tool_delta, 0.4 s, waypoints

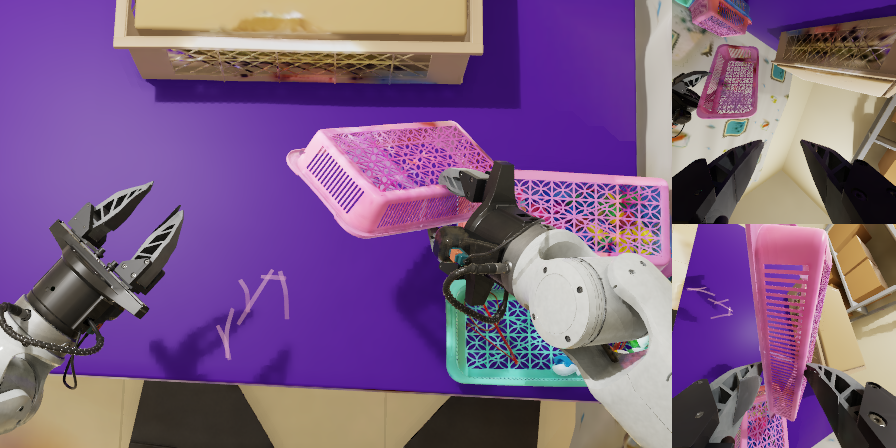R 117 1081 255, -47 72 51, 17 -49 85, 51. L -188 1062 253, 67 -6 74, -70 29 66, 45. Camera 1343, 0 98 21, 100 0 0

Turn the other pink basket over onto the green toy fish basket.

R439457492470473469486 L501503499499501500501
